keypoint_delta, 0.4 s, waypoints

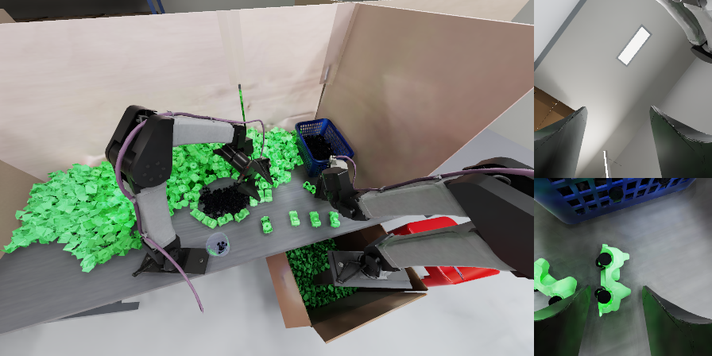R 237 550 355, 12 58 81, 99 0 -15, 51. L -15 369 239, 75 26 -61, 55 -76 35, 64. Camera 569, -1 79 61, 100 2 0

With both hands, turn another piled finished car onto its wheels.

R498499503513500496484500502 L500500500502496501498503498
